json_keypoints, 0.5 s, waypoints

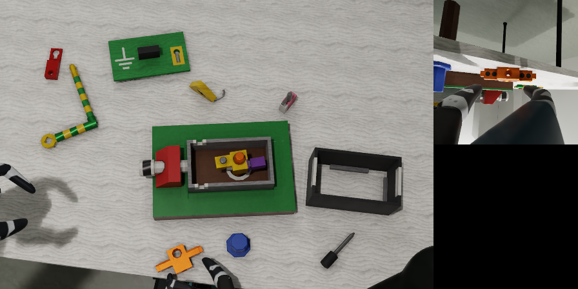R 308 64 48, 75 44 -49, -53 85 -5, 53, tips -5 55 202, 1 121 199, -12 80 139, -35 88 135, -57 99 133. L 345 284 224, -5 -90 -44, 91 14 -40, 46, tips -16 73 180, -7 171 173, 5 111 123, 28 117 119, 51 127 115. Camera 196 -3 1006, 33 5 -94, 14 -99 0
{"right": {"points": [218.1, 11.2, 107.2, 327.6, 33.3, 50.0, 288.8, 94.9, 46.2], "thumb": [-5.1, 54.9, 201.8], "index": [1.1, 120.9, 199.0], "middle": [-12.1, 80.1, 138.5], "ring": [-34.9, 88.4, 134.6], "little": [-57.3, 99.3, 133.4]}, "left": {"points": [351.9, 391.8, 276.2, 375.1, 288.8, 210.3, 315.4, 279.5, 236.8], "thumb": [-16.1, 72.6, 180.3], "index": [-7.4, 170.8, 173.1], "middle": [4.9, 111.1, 123.3], "ring": [28.0, 117.3, 118.8], "little": [51.3, 127.2, 115.1]}}

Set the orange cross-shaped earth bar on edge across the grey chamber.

{"right": {"points": [225.9, 16.7, 85.6, 333.3, 42.6, 27.2, 295.5, 100.8, 24.8], "thumb": [-5.1, 54.6, 201.8], "index": [1.1, 121.0, 199.0]}, "left": {"points": [351.8, 391.9, 276.1, 377.9, 289.4, 208.9, 312.7, 279.1, 237.9], "thumb": [-16.0, 73.3, 180.6], "index": [-7.3, 170.5, 173.1]}}
